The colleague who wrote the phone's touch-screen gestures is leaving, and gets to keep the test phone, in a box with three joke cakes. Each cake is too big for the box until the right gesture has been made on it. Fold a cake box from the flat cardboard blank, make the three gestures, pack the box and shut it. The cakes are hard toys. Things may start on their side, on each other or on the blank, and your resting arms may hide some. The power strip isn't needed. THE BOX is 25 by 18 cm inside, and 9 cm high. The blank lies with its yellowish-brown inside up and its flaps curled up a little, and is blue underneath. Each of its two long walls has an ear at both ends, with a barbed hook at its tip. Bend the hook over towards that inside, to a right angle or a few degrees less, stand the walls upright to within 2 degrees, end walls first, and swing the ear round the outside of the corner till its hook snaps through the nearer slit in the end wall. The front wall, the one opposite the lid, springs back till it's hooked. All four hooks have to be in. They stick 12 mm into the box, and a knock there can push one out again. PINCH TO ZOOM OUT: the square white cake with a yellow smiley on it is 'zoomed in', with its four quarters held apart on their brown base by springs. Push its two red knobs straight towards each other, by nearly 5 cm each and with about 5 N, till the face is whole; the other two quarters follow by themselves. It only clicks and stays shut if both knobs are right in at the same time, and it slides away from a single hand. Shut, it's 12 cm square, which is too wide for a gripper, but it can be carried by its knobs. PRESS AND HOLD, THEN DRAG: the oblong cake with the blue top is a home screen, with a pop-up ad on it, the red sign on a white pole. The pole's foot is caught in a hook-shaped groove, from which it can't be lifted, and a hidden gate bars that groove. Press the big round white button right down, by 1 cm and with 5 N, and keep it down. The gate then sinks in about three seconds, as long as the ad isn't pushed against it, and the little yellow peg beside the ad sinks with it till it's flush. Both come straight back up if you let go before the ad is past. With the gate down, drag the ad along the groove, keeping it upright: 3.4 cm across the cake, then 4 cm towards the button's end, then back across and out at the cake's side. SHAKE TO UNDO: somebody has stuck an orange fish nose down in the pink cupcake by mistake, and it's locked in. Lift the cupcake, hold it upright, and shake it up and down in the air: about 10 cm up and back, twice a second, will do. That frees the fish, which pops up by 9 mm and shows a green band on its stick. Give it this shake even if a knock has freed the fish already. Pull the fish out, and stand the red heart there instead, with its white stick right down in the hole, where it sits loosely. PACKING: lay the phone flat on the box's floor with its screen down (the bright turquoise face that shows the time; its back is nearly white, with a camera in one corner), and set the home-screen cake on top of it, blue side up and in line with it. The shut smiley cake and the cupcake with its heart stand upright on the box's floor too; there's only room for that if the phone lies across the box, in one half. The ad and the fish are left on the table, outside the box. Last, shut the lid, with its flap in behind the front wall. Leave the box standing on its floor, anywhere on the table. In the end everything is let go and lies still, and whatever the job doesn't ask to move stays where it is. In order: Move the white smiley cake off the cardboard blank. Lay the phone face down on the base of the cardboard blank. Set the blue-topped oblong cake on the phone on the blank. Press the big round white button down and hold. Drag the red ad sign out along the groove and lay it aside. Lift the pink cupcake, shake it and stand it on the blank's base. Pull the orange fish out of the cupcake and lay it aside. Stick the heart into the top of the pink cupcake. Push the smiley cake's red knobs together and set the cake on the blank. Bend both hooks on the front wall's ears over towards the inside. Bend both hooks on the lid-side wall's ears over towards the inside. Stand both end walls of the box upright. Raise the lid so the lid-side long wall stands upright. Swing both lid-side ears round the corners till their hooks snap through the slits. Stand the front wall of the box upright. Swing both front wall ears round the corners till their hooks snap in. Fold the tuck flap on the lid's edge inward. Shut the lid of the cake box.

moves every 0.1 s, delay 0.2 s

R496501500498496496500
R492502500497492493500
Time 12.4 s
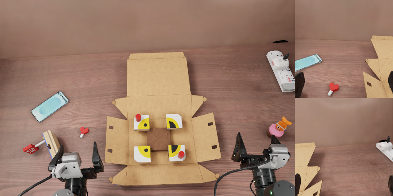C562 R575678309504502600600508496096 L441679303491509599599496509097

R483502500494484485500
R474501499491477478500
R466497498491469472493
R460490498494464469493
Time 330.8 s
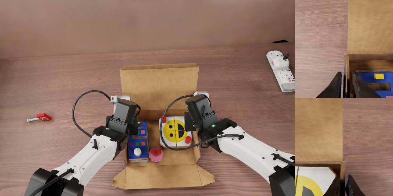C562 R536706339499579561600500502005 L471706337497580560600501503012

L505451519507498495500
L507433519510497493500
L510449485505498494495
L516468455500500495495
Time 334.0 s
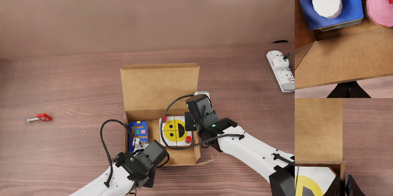C562 R537706339499579561600500502005 L485712289498598518599505483000

L509487521502497495500
L508488515505496496500
L508489512505496496500
L508489513505495496500
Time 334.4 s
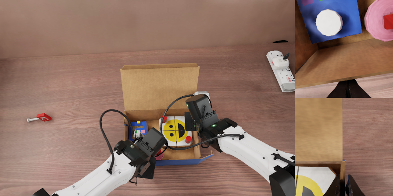C562 R537706339499579561600500502005 L485710293499599513598503482000

L508489513505495496500
L508489513505495496500
L508489513505495496500
L508489513505495496500
L507489512505495496500
L505492509504496497500
L502495506503497498500
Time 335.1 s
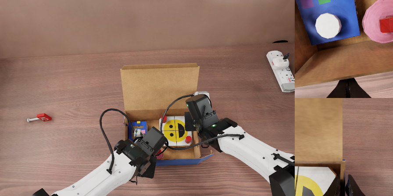C562 R537706339499579561600500502005 L486709294500599515598502483000

L502496506503498499500
L502496506503498499500
L502496506503498499500
L502496506503498499500
L502495506503498499500
L502495506503498499500
L502496505503499499500
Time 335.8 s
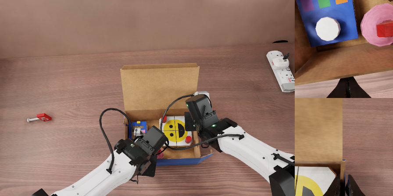C562 R537706339499579561600500502005 L487709295501599515599502485000

L501497505
L501497505
L500497504
L500497504
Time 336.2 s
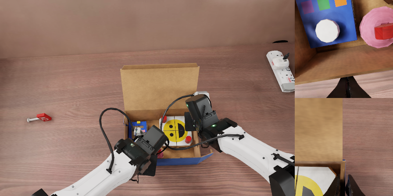C562 R537706339499579561600500502005 L487708295501599516599501485000

L500497504
L501497504
L500497504
L500497503
L500497504
L500497504
L500497504
L500497503
R500500500500500500525 L500497503
R500500500500500500525 L500497503
R501500500500501501517 L500497503
R507500502500504501500 L500497503
R507500502500504501500 L500498503
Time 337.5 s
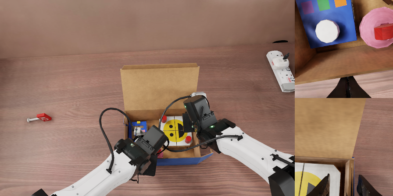C562 R535706339497579561600499506028 L487708295501599516599501485000

R507500503500504501500 L500499502
R507491508501504501500 L500499502
R507482513501504502500
R506465513502504502500 L500499502
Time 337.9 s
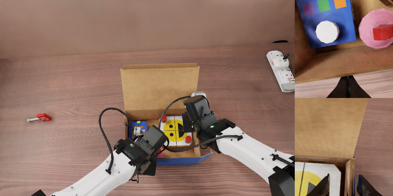C562 R534706339497579561600499506028 L487708296502599517599501485000

R506453510503504503500 L500499502
R505458493500513505507
R504466478497522508507
R505483463492533510511
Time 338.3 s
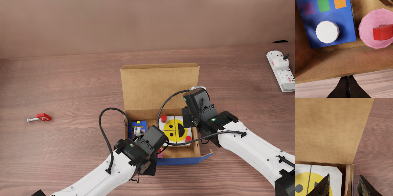C562 R534697339497580559600498507030 L487708296502599517599501485000

R506493456490541512508
R507496454489546513512
R506496454489549514508
R504495455490550514511
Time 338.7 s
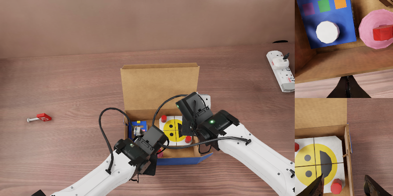C562 R534694323507589544599500486044 L487708296502598517599501485000

R501497454490549514508
R499498459491545513509
R499499463492540511506
R500499474494532509505
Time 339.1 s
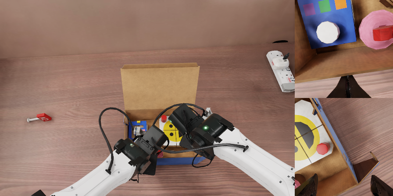C562 R535695305514596524586500449058 L487708296501598518599501486000

R501500482496525507500
R506504490497518502500
R510507495497513499500
R511507497498510497500
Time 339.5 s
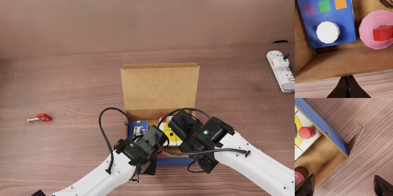C562 R533694297511598514571503429063 L487708296501598518599501486000

R511507497498508497500
R511507497498508497500
R511507497498507497500
R511507497498507497500
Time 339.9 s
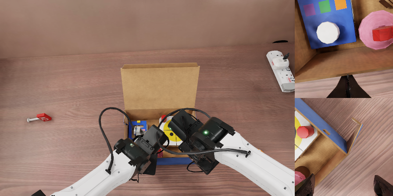C562 R533694297510599513568503427063 L487708296501598518599501486000

R511507497498507497500
R511507497498507497500
R511507497498507497500
R509506498498506497500
R507504499499505497500
R505503500499503498500
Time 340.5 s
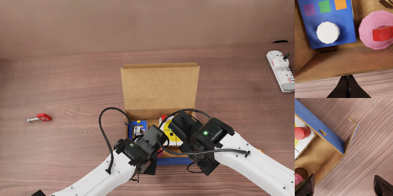C562 R534695296511599512566502425063 L487708296501598518599501486000

R504503500
R504503500
R504503500
R504503500
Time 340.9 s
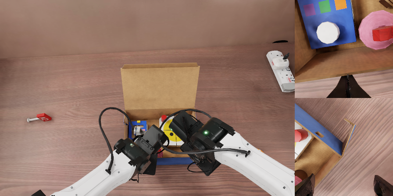C562 R534695296512599511564501423063 L487708296501598518599501486000

R504503500
R503502501
R503501501
hold
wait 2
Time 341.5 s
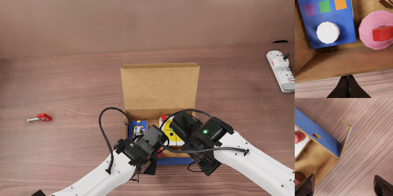C562 R535696296513599510564500423063 L487708296501598518599501486000

R503510500 L500500497
R504519500499501498500 L500499496
R504524500 L500500496
R502523502499501498500 L499500498
R501519502 L499501498
R500517502 L499501498
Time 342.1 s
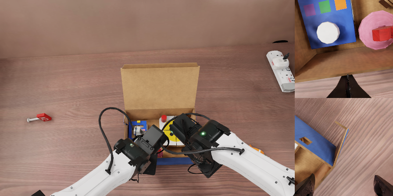C562 R536702295515599508563496422063 L487707296502598518599501486000

R501514502501497500500 L499501498
R502512502500493500500 L499501498
R504506504500484500494 L499501498
R504501505500476501494 L498501498
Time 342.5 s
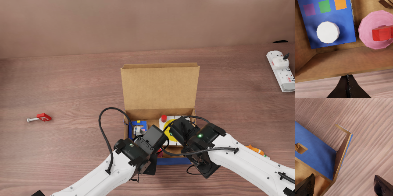C562 R537707296515598509562497422063 L487707296502598518599501486000

R503497506500468501490 L498501498
R503493506501464502493 L498501498
R500492506501462502491 L498501498
R498493505500461502494 L498501499
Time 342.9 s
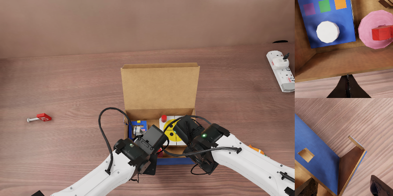C562 R538709299513598512576499435054 L487707296502598518599501486000

R496495505499460502491 L498502499
R495496504499460501494 L498502499
R494496503499462501493 L498502499
R493496502500464501495 L498502499
